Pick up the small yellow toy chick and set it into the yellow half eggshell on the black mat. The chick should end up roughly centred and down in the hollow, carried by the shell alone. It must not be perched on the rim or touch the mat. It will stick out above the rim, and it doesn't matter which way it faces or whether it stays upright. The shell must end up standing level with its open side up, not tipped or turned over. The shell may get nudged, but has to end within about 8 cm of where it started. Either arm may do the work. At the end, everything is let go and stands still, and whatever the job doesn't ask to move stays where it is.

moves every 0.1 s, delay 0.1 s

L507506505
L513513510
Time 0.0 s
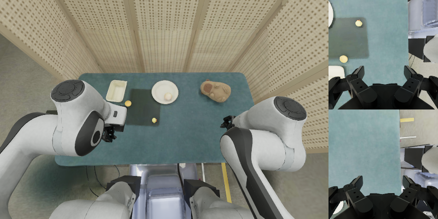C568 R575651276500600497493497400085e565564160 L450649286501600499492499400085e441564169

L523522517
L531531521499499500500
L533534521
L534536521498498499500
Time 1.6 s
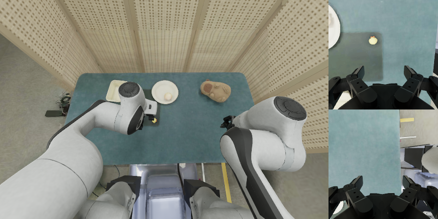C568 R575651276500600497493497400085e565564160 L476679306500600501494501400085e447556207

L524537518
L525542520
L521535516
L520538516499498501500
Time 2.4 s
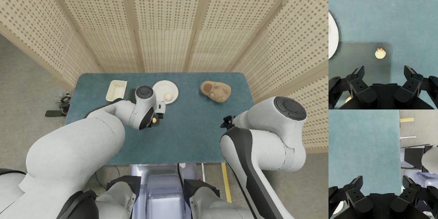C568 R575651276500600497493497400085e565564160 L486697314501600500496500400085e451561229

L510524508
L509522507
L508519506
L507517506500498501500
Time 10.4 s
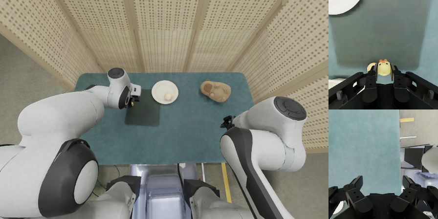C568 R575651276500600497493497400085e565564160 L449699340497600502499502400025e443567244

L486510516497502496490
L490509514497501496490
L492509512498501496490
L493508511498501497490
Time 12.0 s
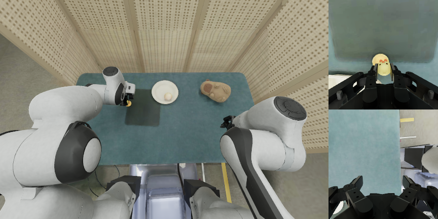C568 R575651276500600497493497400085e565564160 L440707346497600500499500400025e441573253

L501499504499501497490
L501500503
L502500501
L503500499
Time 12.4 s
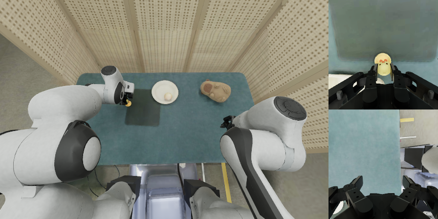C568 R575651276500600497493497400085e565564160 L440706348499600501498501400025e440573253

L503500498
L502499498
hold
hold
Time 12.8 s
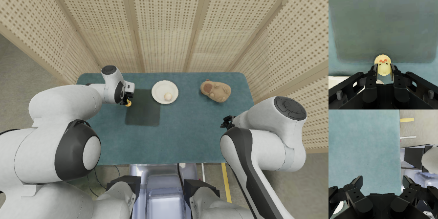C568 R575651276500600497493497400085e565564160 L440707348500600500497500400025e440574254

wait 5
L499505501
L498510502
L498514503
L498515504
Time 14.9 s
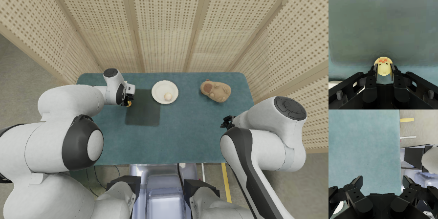C568 R575651276500600497493497400085e565564160 L440714348500600499498499400025e439577258

L498501500
hold
hold
hold
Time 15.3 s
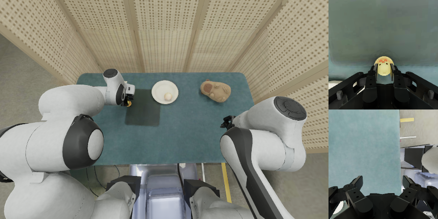C568 R575651276500600497493497400085e565564160 L440714348500600500498500400025e439577258

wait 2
L500499500500500500528
L500499500500500500528
L500499500500500500528
L500499500500500500520
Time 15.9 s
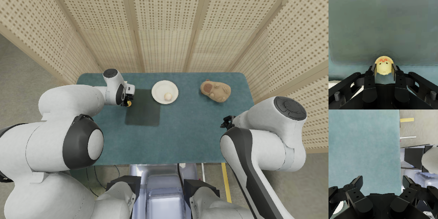C568 R575651276500600497493497400085e565564160 L440714349500600500498500400037e439577258

L500500499500500500512
hold
hold
hold
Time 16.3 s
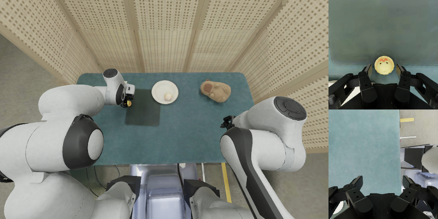C568 R575651276500600497493497400085e565564160 L440714349500600500498500400053e439577258

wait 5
L500492499500500500532
L500484499500500500532
L500465499500500500529
L500446498500500500520
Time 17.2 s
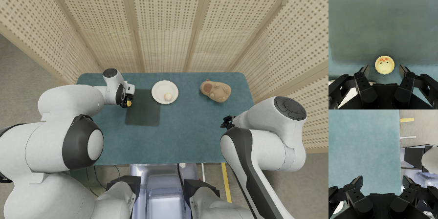C568 R575651276500600497493497400085e565564160 L439713349500600500498500400069e439576257

L500437496499500500511
L501435495
L502454494
L503474494
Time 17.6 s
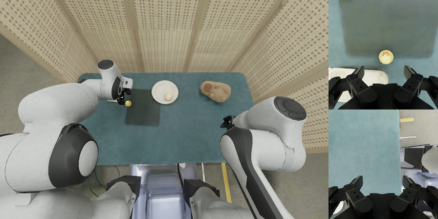C568 R575651276500600497493497400085e565564160 L439697350499600501497501400085e440571250

L504491493
L504500493
L504501494
L504501494
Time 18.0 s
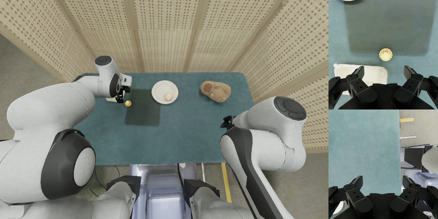C568 R575651276500600497493497400085e565564160 L439693350499600501497501400085e440569247

L504500496
L504499498
L503499499
L502499500
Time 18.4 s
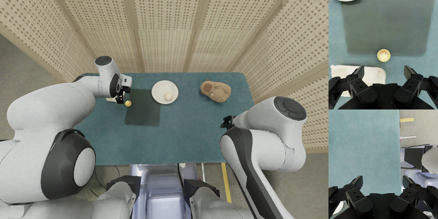C568 R575651276500600497493497400085e565564160 L439693349499600500497500400085e440569247

hold
hold
hold
hold
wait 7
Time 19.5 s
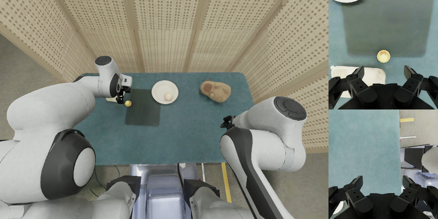C568 R575651276500600497493497400085e565564160 L440693349500600500497500400085e440569247

hold
hold
hold
hold
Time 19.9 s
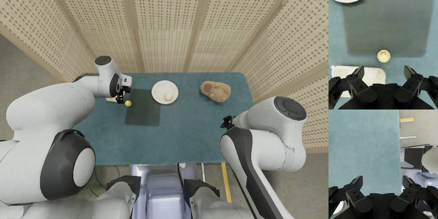C568 R575651276500600497493497400085e565564160 L439693349500600500497500400085e440569247

hold
hold
hold
hold
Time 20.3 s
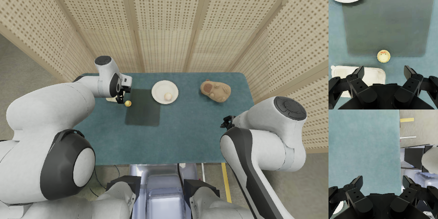C568 R575651276500600497493497400085e565564160 L439693349500600500497500400085e440569247

done
